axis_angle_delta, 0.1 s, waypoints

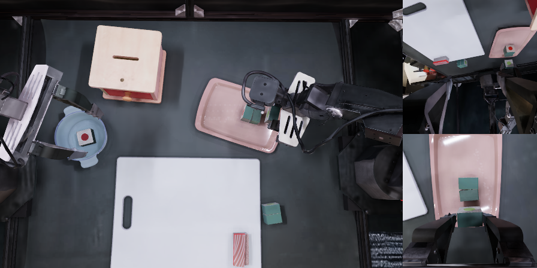R 136 -202 75, 7 19 -98, 94 -33 0, 36. L 73 174 235, -18 -58 -80, 95 -30 1, 59. Camera 2 -2 728, 14 -4 -99, -1 -100 4

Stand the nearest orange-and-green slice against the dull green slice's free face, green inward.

right position: 0.0 0.2 -1.9; rotation: 0.27 0.94 0.21 0.2; gripper: 0.0
left position: -0.1 0.0 -0.1; rotation: -0.34 -0.70 -0.62 0.5; gripper: 6.0
